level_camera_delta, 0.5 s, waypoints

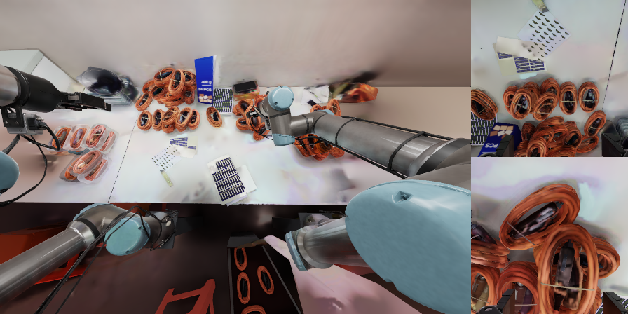R 117 607 494, -9 87 49, -97 3 -23, 88. L -436 335 303, 1 88 48, -100 0 2, 88. Camera 758, -1 93 38, 100 1 0

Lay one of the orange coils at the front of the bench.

R484522514500500500500
